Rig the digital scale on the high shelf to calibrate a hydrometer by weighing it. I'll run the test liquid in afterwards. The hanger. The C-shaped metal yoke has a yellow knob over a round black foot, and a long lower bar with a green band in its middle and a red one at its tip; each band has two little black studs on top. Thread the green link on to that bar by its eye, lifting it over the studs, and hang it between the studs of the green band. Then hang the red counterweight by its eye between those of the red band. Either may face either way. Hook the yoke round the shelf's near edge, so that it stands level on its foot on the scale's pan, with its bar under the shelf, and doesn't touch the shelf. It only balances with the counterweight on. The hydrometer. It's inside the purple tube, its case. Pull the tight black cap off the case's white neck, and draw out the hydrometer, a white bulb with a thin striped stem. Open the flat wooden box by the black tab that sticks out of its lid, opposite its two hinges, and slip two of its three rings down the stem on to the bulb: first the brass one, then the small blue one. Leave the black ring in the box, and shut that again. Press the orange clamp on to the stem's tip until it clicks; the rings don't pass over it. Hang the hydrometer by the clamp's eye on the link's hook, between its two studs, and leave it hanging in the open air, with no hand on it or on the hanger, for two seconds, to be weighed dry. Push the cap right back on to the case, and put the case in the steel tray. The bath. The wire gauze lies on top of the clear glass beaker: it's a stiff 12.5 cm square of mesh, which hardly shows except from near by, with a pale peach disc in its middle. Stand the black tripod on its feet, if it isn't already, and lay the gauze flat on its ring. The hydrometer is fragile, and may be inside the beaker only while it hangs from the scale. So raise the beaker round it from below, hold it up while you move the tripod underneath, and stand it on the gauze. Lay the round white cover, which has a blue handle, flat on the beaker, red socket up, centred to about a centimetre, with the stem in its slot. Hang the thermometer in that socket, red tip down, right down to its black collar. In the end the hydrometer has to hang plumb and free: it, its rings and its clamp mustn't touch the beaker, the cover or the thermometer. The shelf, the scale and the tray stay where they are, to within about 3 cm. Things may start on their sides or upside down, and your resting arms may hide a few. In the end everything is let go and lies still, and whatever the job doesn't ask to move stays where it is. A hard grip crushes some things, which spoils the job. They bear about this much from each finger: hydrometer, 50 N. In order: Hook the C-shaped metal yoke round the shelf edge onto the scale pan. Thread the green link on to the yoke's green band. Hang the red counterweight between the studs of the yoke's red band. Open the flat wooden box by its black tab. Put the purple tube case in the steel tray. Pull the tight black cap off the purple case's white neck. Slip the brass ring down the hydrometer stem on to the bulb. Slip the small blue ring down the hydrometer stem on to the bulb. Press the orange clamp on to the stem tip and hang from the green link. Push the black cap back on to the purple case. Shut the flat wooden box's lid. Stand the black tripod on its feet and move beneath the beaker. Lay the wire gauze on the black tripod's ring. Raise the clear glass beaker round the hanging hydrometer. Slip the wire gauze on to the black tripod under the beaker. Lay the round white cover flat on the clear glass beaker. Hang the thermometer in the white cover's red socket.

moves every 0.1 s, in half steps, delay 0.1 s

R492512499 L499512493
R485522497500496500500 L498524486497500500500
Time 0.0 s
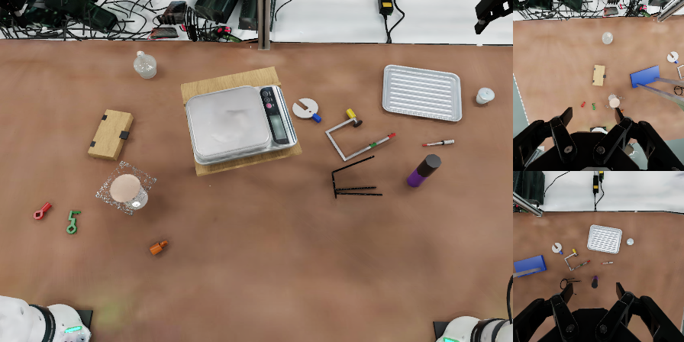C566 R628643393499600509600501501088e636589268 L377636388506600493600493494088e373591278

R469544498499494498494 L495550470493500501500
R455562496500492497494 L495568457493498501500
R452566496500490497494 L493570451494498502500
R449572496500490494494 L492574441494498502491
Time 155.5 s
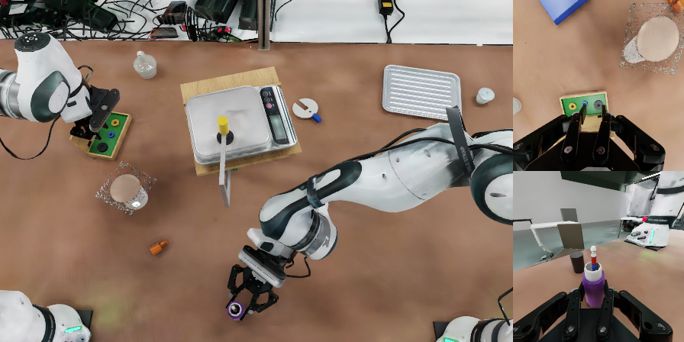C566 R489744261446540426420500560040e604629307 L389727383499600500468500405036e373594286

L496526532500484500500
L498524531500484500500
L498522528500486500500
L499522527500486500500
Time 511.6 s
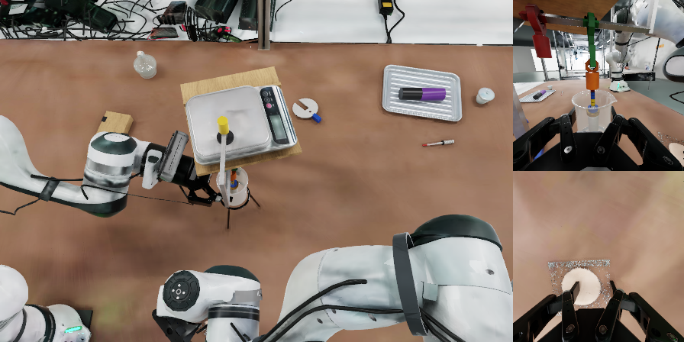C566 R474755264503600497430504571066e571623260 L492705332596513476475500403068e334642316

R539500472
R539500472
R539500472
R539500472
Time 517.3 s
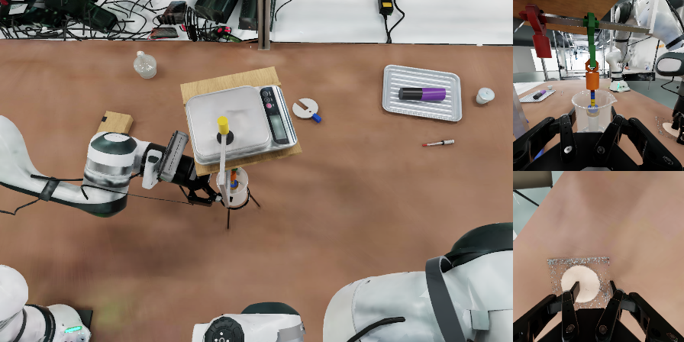C566 R495755245504600497429505571066e580610253 L492705332596513476475500403068e334642316

R520498477
R523498475
R525498474
R525498474
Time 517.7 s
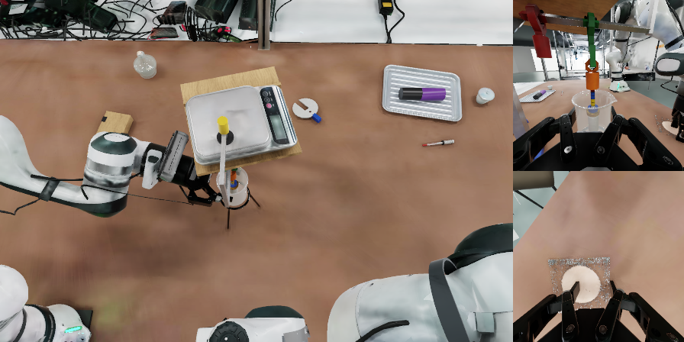C566 R497755242504600496429505571066e581609253 L492705332596513476475500403068e334642316

R525498474
R524498472
R524498472
R522498471
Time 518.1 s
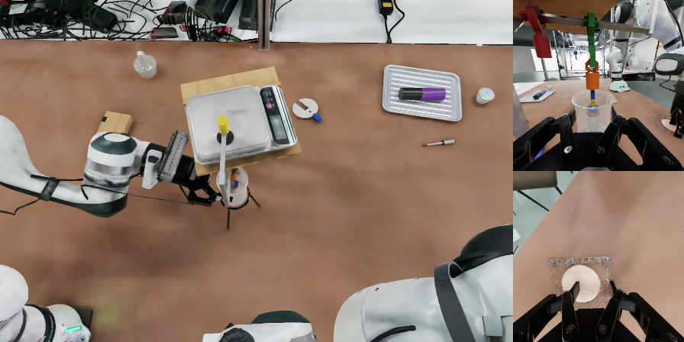C566 R500755239504600496429506571066e583608252 L492705332596513476475500403068e334642316

R522498471
R522498471
R524498472
R524498472
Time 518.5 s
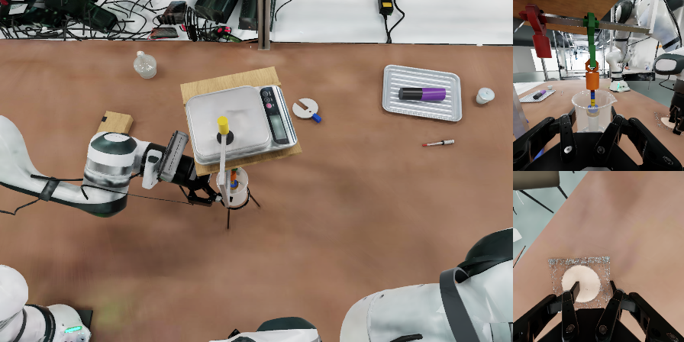C566 R503755236504600496429505571066e584607251 L492705332596513476475500403068e334642316

R524498472
R524498472
R522498471
R522498471
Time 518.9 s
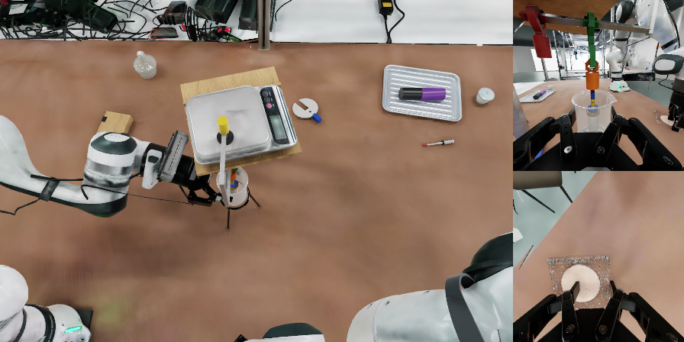C566 R506755234504600496429505571066e585606250 L492705332596513476475500403068e334642316

R522498471
R522498471
R524498472
R524498472
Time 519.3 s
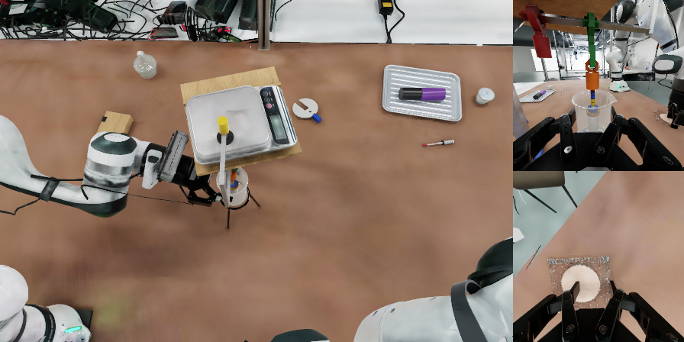C566 R509756230504600496429505571066e586605248 L492705332596513476475500403068e334642316

R524498472
R522498471
R522498471
R522498471
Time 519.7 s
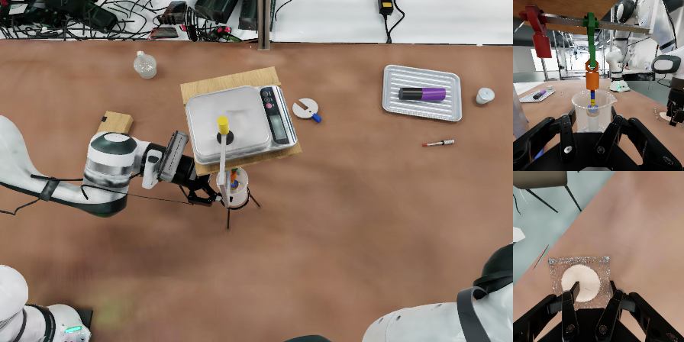C566 R512756227504600497429505571066e587604247 L492705332596513476475500403068e334642316

R522498471
R522498471
R522498471
R522498471
